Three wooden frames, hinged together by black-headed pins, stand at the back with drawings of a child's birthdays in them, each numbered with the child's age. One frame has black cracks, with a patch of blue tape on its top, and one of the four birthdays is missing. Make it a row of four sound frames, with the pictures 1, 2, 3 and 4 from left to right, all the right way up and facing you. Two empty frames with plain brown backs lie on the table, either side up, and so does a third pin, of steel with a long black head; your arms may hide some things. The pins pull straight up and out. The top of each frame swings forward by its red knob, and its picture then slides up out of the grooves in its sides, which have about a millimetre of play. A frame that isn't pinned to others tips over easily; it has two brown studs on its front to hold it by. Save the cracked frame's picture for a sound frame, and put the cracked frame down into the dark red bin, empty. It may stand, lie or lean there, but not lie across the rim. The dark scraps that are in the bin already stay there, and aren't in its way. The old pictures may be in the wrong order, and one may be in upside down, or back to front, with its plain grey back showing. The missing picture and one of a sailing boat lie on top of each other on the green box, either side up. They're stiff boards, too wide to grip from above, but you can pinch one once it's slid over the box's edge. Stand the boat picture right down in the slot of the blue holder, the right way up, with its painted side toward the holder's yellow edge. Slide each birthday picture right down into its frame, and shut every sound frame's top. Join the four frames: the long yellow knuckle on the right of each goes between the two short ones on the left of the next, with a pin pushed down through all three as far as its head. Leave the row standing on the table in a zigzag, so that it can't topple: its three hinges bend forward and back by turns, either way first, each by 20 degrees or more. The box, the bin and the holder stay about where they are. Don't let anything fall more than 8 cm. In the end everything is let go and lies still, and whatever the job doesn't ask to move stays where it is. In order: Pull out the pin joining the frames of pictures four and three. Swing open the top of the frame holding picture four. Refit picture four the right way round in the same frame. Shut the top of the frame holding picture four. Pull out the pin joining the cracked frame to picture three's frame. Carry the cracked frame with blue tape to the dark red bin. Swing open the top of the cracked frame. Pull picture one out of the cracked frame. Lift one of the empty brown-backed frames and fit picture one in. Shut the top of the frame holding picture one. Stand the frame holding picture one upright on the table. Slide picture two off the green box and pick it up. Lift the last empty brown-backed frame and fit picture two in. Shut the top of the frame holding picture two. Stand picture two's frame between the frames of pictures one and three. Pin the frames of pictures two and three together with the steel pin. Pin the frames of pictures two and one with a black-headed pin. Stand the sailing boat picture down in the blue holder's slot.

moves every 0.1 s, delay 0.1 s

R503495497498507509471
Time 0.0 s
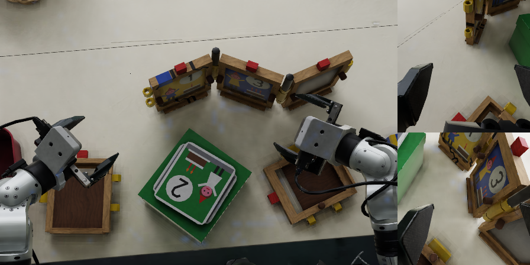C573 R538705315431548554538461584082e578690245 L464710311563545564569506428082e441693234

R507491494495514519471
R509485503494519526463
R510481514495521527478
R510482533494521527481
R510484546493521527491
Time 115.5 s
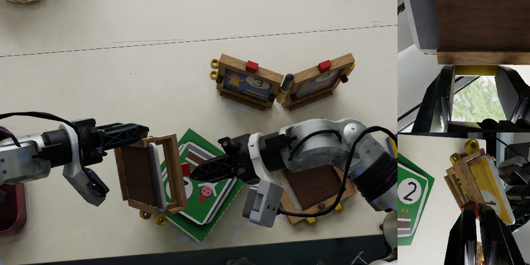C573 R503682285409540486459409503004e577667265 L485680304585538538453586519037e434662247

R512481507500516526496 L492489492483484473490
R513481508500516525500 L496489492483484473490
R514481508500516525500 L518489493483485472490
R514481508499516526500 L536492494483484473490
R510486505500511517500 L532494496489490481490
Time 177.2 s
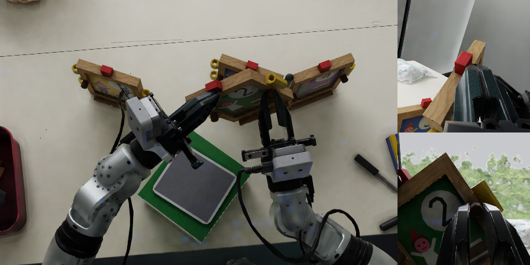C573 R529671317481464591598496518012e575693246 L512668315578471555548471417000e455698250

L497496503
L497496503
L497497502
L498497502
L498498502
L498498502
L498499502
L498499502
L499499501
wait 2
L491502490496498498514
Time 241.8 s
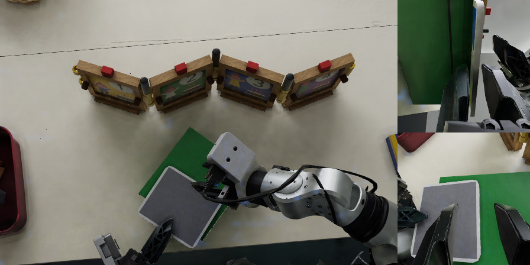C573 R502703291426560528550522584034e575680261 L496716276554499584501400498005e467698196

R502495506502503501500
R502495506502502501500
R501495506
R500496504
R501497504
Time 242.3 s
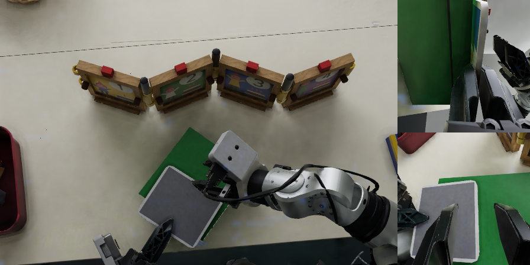C573 R503702292426560530551522583034e575680261 L496716276554499584501400498004e467698196

R500498503
R500499502
hold
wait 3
R501499500510497497500 L492482491503504500497
R502497500521493494500 L483464482506508499497
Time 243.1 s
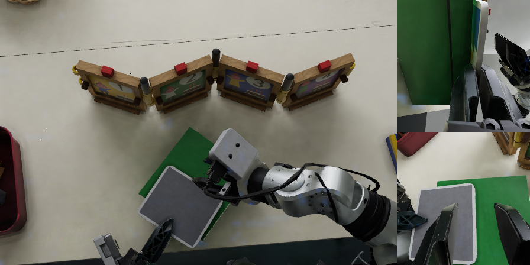C573 R503702293426559531551520584034e576680261 L496716276554499584501400498004e465697195

R502496498529490492496 L472450473513515498497
R502497498530489491500 L467445470519520497497
R501497498531489491494 L471450485522524498497
R501497499531489491500 L477455502522524498497
R501497498531489492495 L492467533521522498497
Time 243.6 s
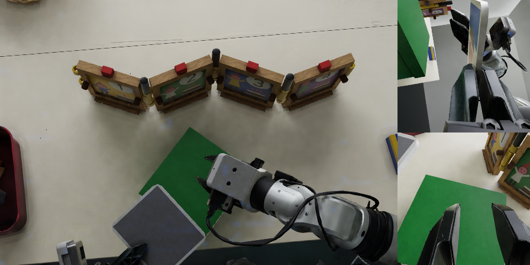C573 R504700293426549545537475589028e579679257 L486695266579480558496404472004e449688201

R501497498531489492500 L502476552518519498497
R500497497531489492495 L510485566515518498497
R499497496531489491500 L512491567512517499497e508509599
R499497495530488491495 L506501545505510501497e511503563
R500497495530488491500 L499507521499503502497
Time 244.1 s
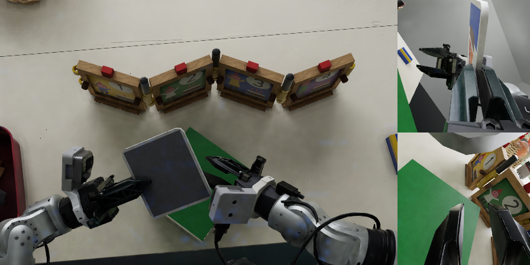C573 R505699294423535554522437574022e583677252 L490685288591466526482415451004e441693232

R501498496530489491495 L494506505
R501499496530489491500 L495497504
R501500495530489491500 L496496504502498500497
R501500495530489491500 L496495504502498500497
R501501494530489491500 L496495504502498500497
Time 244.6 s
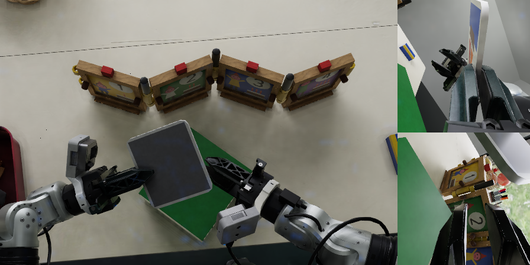C573 R506697294418518554505408539017e585675250 L490688290592469525483413454004e442693237

R502501495529489491500 L497496503
R502499495529489491500 L498497502
R502497495529489491500 L499498501
R502489496530489491500
R503484496530490490500
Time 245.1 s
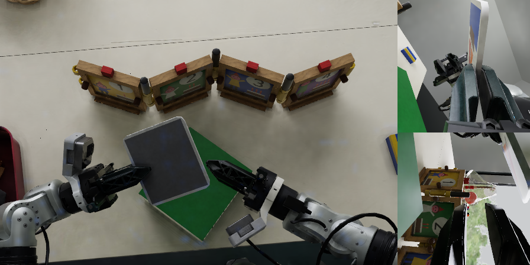C573 R507694294410503544491401488017e585673250 L489687291591468526484414452004e442693238

R503473496530490490500
R503465497530490491500
R501474498520493495500
R500488497508496498500 Le503504500
R500498498 Le503504500
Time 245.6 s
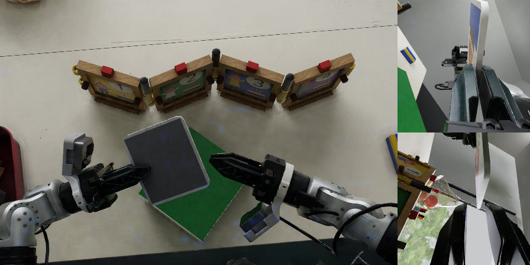C573 R508684294406498533486413453017e586668251 L489687291591468526483414452004e442693238

hold
L501502500
hold
hold
hold
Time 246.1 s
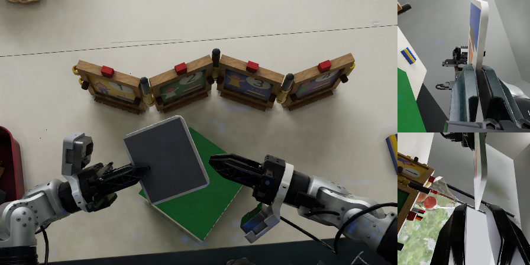C573 R508684293405498532486413453017e586668251 L489687291591468526484414452004e443694238

hold
R493499503500501501500
R487498505
R485498506
R489498504
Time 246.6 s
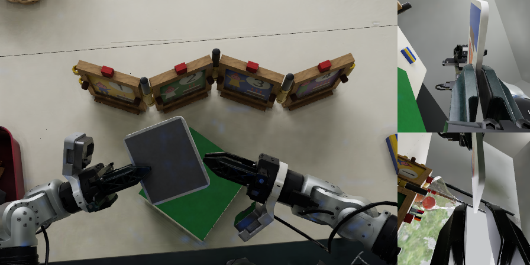C573 R505683294406497533487413453017e585670252 L489687291591468526483414452004e443694238

R491500504501501499500
R492500504
R491500503
R493500503
R493501503
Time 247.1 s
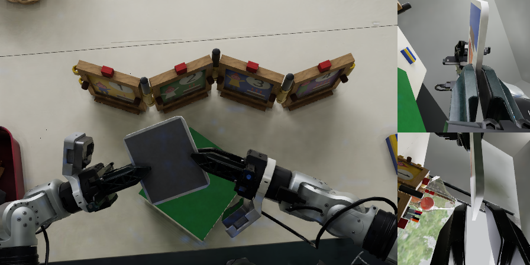C573 R501682296406497534486413453017e583672255 L489687291591468526483414452004e443694238

R492501504
R494501502
R497501502
hold
hold
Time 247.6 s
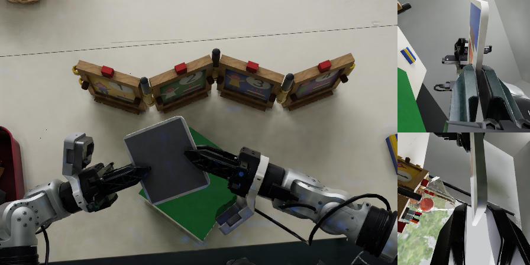C573 R499682297406497534486413453017e582673256 L489687291591468526483414452004e443694238

R499501500501500499483
R499501500501500499483
R499501500501500500494
hold
hold
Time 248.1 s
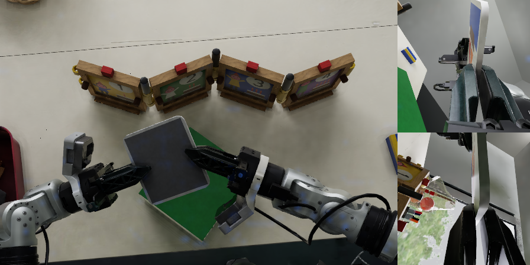C573 R499682297406497534485413453004e582674257 L489687291591469526484414452004e443694238

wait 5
L500500499500500499514
L500500499500500499513
L500500500500500500510
hold
hold
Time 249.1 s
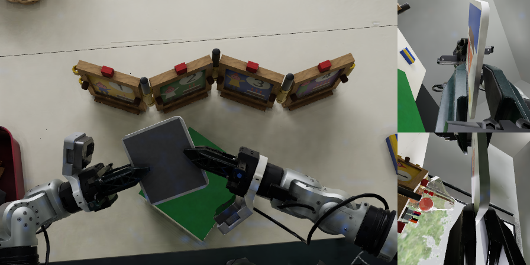C573 R498682297406497534486413452004e582674257 L489687291591468526483414452016e443694238

hold
L486505498502498503500
L471509496503495506500
L474509497503495506500
L480504502505493510500
L485500505508490513500
R501487492495504504496 L484500506510487517500
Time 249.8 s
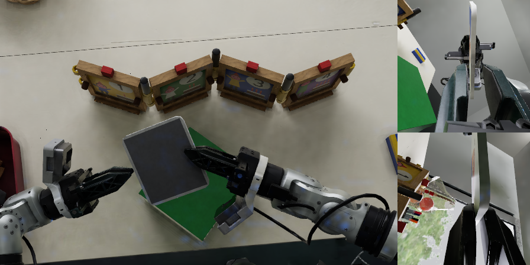C573 R499682297406497534486413452004e582674256 L481689290592474530493415448016e439691234

R501474484490507508496 L485498506511487517500
R501473485490507508496 L488497505508491513500
R503474486490508509496 L488497505508491514500
R508478487487510510496 L486498506508489515500
R514481487485511513496 L483498507510486518500
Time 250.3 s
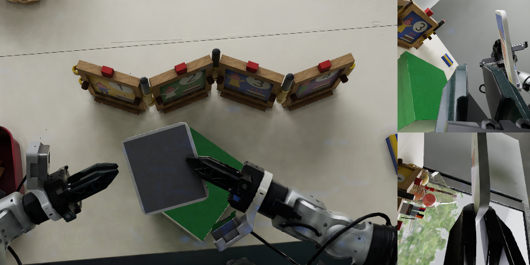C573 R500674290411494545490406468004e584676250 L475689292590492543522423440016e437688228

R517484489485511514496 L483497508511486519500
R521492494485511513496 L482497508512486520500
R525490497489511513496 L482497508512486520500
R530490499494511510496 L481497508511486519500
R531499499492510508496e480522456 L481496508511486519500
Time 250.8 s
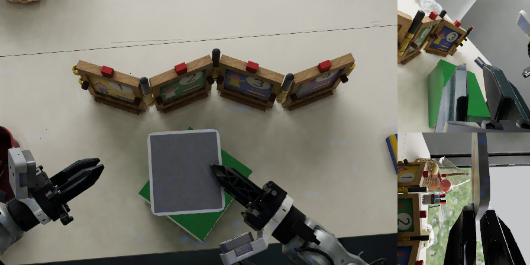C573 R509672289422491561507400494004e581689235 L469689294581506558549439438016e436687223

R531507499488509509496 L480496507511486520500
R530509499487508512496 L480496507512485520500
R530510500486509513496 L480496507511485520500
R531512502485509514496 L480496508511485519500
R533514503484510514496 L480497507511485520500
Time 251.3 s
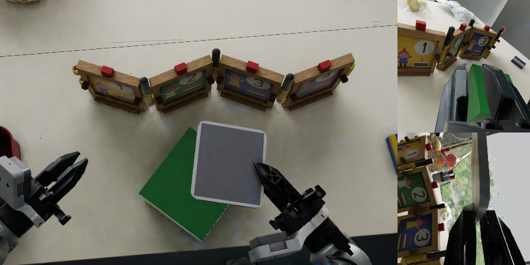C573 R524676290434494575521403511004e577692218 L462687297565517574574465443016e436686218

R534515503484510515496 L479497507511485519500
R533514503484510515496e492498482 L479497507511485520500
R533515503484510514496e492499486 L479496507511485520500
R533517503483511514496 L484498504507490514500
R534519503483511514496 L489499502504494507500
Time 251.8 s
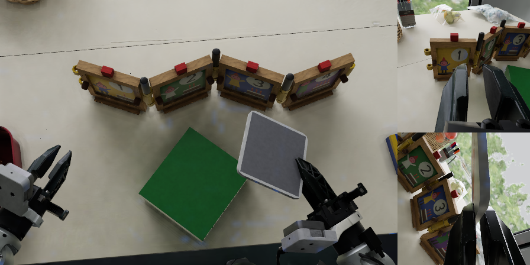C573 R540682294450503586543414528004e575691210 L455685299544521587590496456016e438687214

R534519503483511514496 L493500501501497503500
R534519503482510514496 L494501501500497502500
R534520502482510514496 L494502500500498502500
R534520502482511514496 L495502500
R534521502482511514496 L495501500
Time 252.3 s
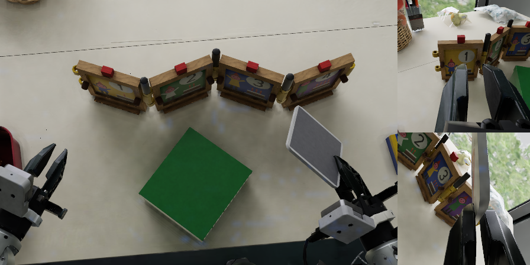C573 R554687296462515591561430537004e576689209 L454685299542520588591497458016e438687214

R534521502482511514496 L497500500
R535520502483511514496 L498500500
R535520501482511514496
R535520501482511514496
R535520501482512514496
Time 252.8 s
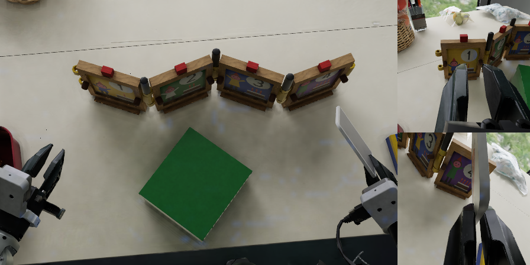C573 R569695298473532591578453540004e579688212 L453685299541521589591498459016e438687214

R536520501483512514496
R536521501483512513496
R536521500483512513496
R536520500482512514496
R533519499483511513496
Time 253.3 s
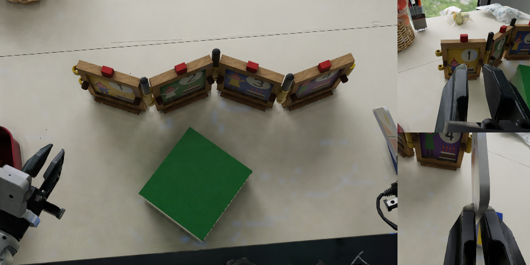C573 R586702301482551584592479533004e584684220 L453685299541521589591498459016e438687214

R529518499485509512496
R523517498487508510496
R514511498492505506496
R508511498494503504496
R505512498496501503496
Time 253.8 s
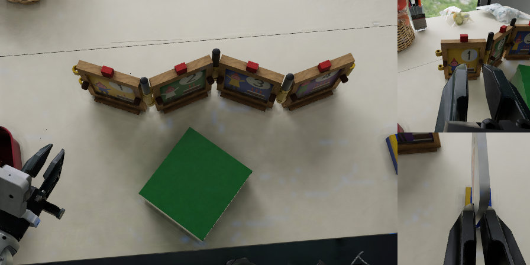C573 R596708302484562577597494524004e587681226 L453685299541521589591498459016e438687214

R506511500496501503496
R506509500497501502496
R506508500497501501496
R505508499497501501496
R505508500
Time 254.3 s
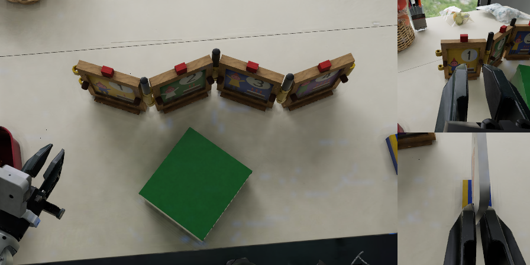C573 R598711302484564575598499522004e587681228 L453685299541521589591498459016e438687214

R505507500498501501496
R503504500
R501502499
hold
hold
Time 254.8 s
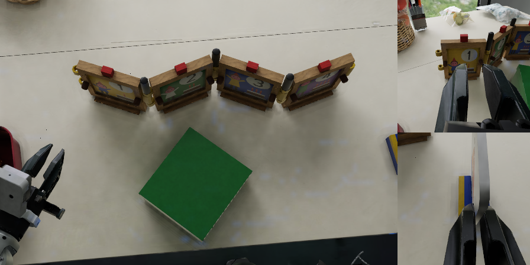C573 R599713302484565574598501520004e587681229 L453685299541521589591498459016e438687214

R501502498
R502505497
R503505497
R502505497
R501505498
R499504498
R498504498
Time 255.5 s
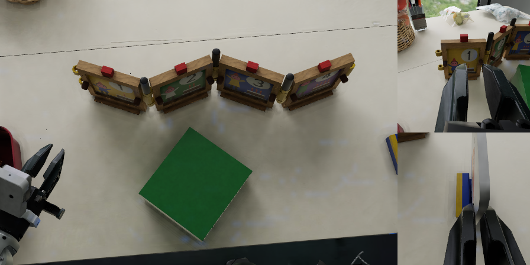C573 R600715302484565574598501520004e587681229 L453685299541521589591498459016e438687214

R498503498
R498502499
R498502499
R498501499
R497502499
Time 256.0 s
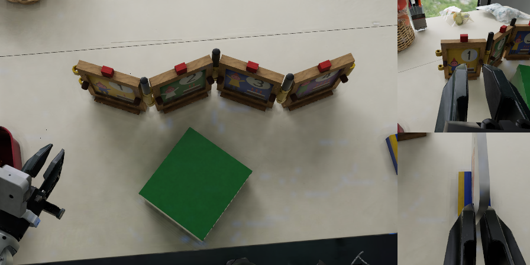C573 R599715301484565574598501521004e586682229 L453685299541521589591498459016e438687214

R498502498
R498502498
R499502498
R500503499
R502505499
